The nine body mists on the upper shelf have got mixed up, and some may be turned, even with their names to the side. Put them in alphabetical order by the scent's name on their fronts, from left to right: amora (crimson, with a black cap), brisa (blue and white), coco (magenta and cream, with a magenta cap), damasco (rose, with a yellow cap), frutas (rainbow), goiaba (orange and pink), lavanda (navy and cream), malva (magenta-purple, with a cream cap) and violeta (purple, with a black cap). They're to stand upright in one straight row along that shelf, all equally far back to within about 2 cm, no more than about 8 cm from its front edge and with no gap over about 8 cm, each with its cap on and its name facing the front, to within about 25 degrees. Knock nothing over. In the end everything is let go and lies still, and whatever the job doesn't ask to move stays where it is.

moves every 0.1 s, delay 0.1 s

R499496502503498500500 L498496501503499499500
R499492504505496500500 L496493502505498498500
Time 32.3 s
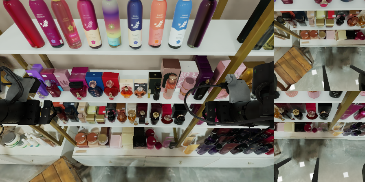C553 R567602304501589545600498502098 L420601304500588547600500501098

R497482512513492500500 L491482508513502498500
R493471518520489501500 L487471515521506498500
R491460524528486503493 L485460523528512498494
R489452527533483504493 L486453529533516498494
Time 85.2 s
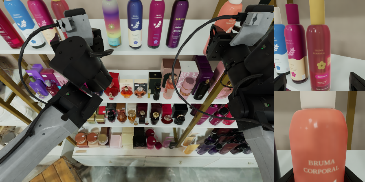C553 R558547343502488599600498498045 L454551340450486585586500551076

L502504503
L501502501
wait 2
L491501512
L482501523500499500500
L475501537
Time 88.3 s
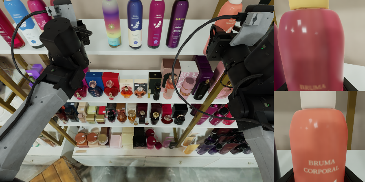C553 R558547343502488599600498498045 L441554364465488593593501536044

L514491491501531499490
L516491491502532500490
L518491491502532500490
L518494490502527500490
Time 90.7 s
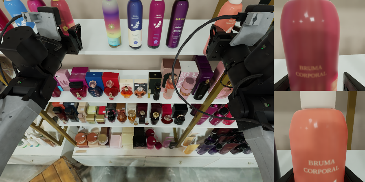C553 R558547343502488599600498498045 L444554357513487598599498487061

L495495453
L508500456498498501506
L520503461498498501506
L543508480497496501506
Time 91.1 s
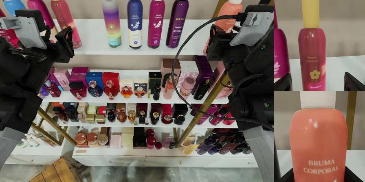C553 R558547343502488599600498498045 L448548339514483597599498485066

L555514497495493502500
L561516513495490503505
L558513521496486503500
L538504524499485502500
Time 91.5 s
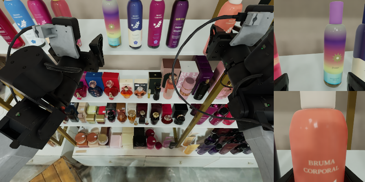C553 R558547343502488599600498498045 L473553337517488598598499483072

L521496523501486501500
L501491516503488500500
L492489509503491499500
L492491505503494499500
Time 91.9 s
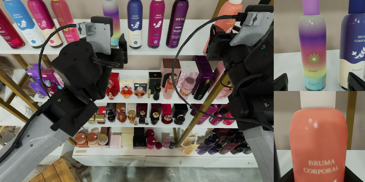C553 R558547343502488599600498498045 L480554342509489599600500491072

L495493504502496500500
L497494504502497500500
L498495504502497500500
L498497505
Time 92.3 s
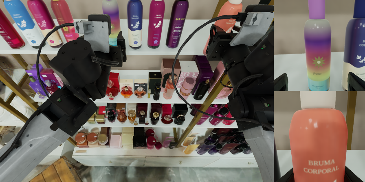C553 R558547343502488599600498498045 L479552342507488599600499493072

L500501504
L501502503
hold
hold
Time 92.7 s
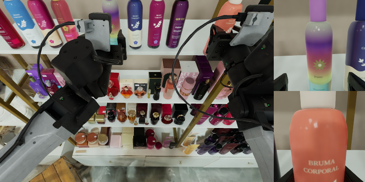C553 R558547343502488599600498498045 L479552343506487599600500494072

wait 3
L499500513
L498500526
L499501535
L500505538
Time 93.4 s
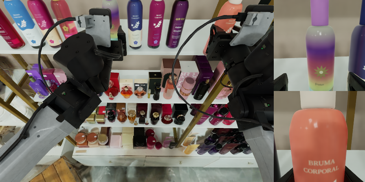C553 R558547343502488599600498498045 L478551349503486599600500497072

L503506531499503501500
L504505525499504500500
L504505520499504500500
L503505518499503499500
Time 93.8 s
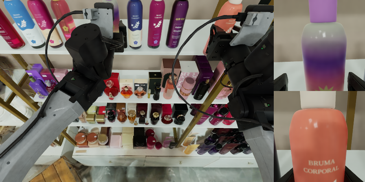C553 R558547343502488599600498498045 L478552358503486599600501497072

L503509516499503499500
L502511514
L502509509499502499492
L502505505499502499492
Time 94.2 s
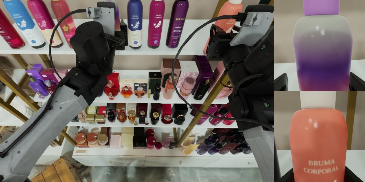C553 R558547343502488599600498498045 L479554362504487599600501496070

L501502503500502498490
L501502502500502498494
L501502502500502498492
L501502502500502498495
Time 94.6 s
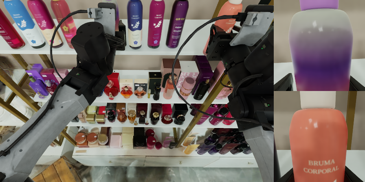C553 R558547343502488599600498498045 L479554362505487599600501496058

L500502502500501499486
L499502502500501499488
L498502502500500500487
L498502502500500500489
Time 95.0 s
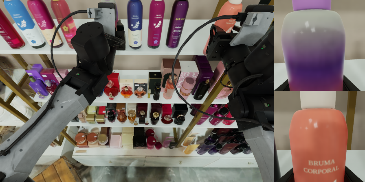C553 R558547343502488599600498498045 L479554363506487599600500494047

L495493500500499500490
L491484499499499500490
L479484497500497500490
L469485494501496500490
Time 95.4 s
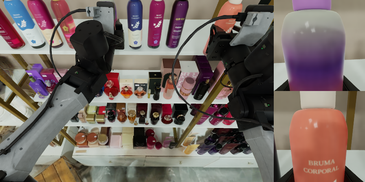C553 R558547343502488599600498498045 L478554364505488599600500495047

L462485490502496499490
L459485485502496499490
L467492483502497500490
L476498483
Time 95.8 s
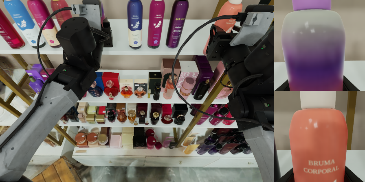C553 R558547343502488599600498498045 L465554365499489599600500501047

L489503485
L496507489
L499507493
L499507495
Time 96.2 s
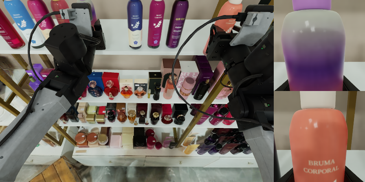C553 R558547343502488599600498498045 L462554362499484599600498501047

L500507496497499502490
L500507496497499502490
L500508496497499502505
L500508496497500502500
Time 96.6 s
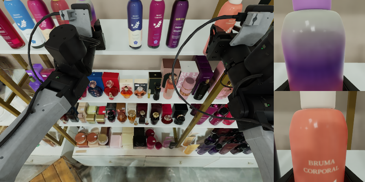C553 R558547343502488599600498498045 L462554362499484599600498501047

L500508496496500502514
L500507498496500502505
R499500498 L501507499496500502511
R498500496 L501500498499500501506
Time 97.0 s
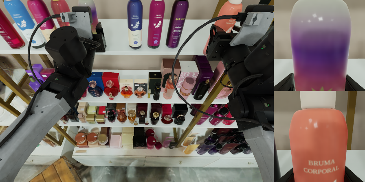C553 R558547343502488599600498498045 L462557362499488599600500501056

R485500490 L500495498501500500506
R473500485 L499493498
R455499481 L499490494
R447497479 L500487489
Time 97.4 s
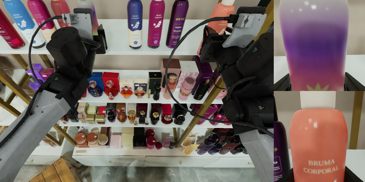C553 R548547340498488599600498502045 L462558362499489599600500501061

R444499482499505500490 L500486479
R446503487498507499490 L500487471
R449502492498509499490 L501490459
R450501498499510499490 L501492452
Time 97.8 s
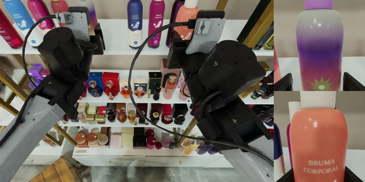C553 R523547334493488599600498507045 L462554353499487599600500501061

R448497503500510499490 L491494450500499500510
R448494504501510500490 L480495453500499500510
R448491505502509501490 L461499464500499500517
R447490506502508501490 L450503473499500501512
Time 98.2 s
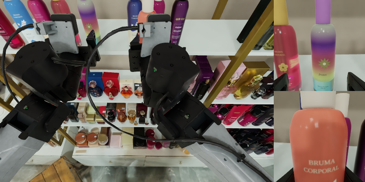C553 R500549335495489599600496505045 L456550336499485599600499501077

R449491509502507501490 L444507485498502501517
R450493512501507501490 L450508491497506500511
R463496514501506500490 L469510502497509500510
R474498515500505499490 L485511509497510499505
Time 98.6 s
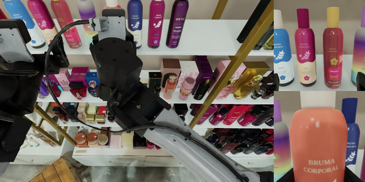C553 R481547338498487599600498501045 L433549329492484598600500508095

R490500510499504499490 L502511512497510499500
R498498505 L508509511497509498500
R502499502 L507508510497506498500
R502501502 L504506508498504498500
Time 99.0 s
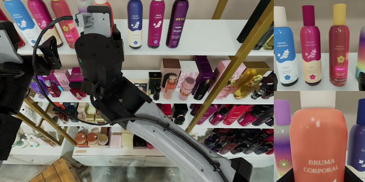C553 R478546340502486599600499498045 L433550331499485599600500501097

R500503502499501497490 L502505508498503498500
R499504503498500497490 L501504507499502498500
R499504502498500497490 L501503506
R498503502 L501500503
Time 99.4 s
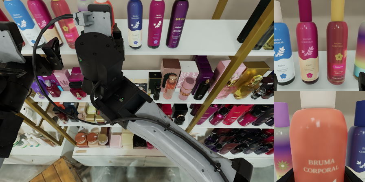C553 R479546340502487599600499498045 L433552332501488599600499499097

R497504502 L500498500
R497504502 L499497500
R498504501 L499497499
R499502501 L499497499
